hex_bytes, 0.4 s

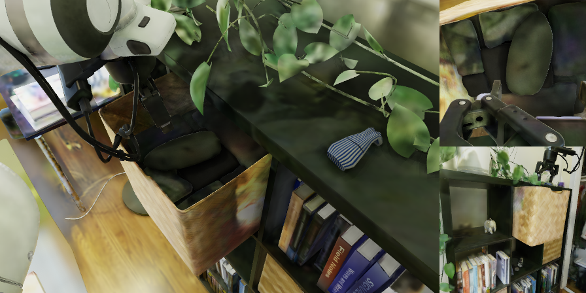R -112 421 448, 21 97 11, -44 0 90, 86. Camera 906, 0 75 66, 100 0 0

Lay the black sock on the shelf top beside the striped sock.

8027FD80180B8047EF086
